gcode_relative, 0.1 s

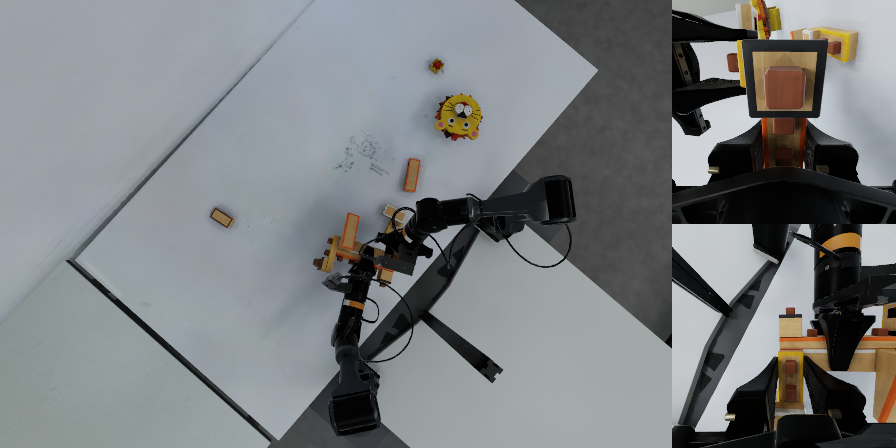R 153 -17 130, -7 48 -88, 90 41 15, 31. L 212 21 112, 43 -87 -22, 8 28 -95, 31. Camera 284 52 1340, 3 -3 -100, -75 -66 0

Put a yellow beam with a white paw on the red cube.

T1 G91 G1 X0.0 Y0.0 Z0.0 A0.0 B-0.1 C0.0 S0.0
T2 G91 G1 X0.1 Y0.1 Z-0.8 A0.0 B0.0 C0.0 S0.0
